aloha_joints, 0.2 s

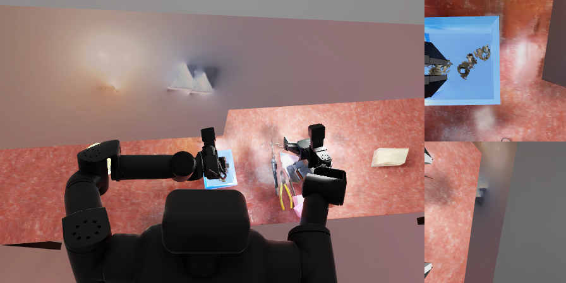R joints 7 -10 -15 -114 8 44 36, 470 -329 139, 80 21 -57, 27 -96 2, 107. L joints -54 27 -94 -106 134 -5 69, 326 -41 87, 13 -19 -97, 16 -96 21, 13. Camera 1 -10 1259, 35 0 -94, 4 -100 1
[-0.951, 0.476, -1.638, -1.849, 2.340, -0.090, 1.207, 0.13, 0.124, -0.167, -0.268, -1.993, 0.140, 0.775, 0.626, 1.00]

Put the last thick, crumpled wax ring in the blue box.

[-0.921, 0.446, -1.670, -1.756, 2.315, -0.074, 1.144, 0.00, 0.124, -0.167, -0.268, -1.993, 0.140, 0.775, 0.626, 1.00]
